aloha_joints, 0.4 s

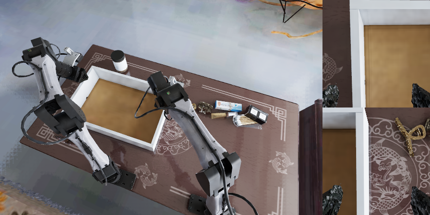R joints 46 118 117 -72 19 45, 354 63 191, 42 -3 -91, -5 -100 1, 74. L joints 46 128 131 -77 19 45, 376 543 178, 40 -5 -91, -4 -100 4, 75. Camera 41 12 828, 40 13 -91, 30 -95 0
[0.801, 2.233, 2.280, -1.349, 0.338, 0.785, 0.80, 0.803, 2.059, 2.044, -1.259, 0.333, 0.794, 0.79]

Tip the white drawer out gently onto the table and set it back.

[0.809, 2.185, 2.286, -1.374, 0.338, 0.794, 0.80, 0.809, 2.029, 2.040, -1.280, 0.337, 0.800, 0.80]
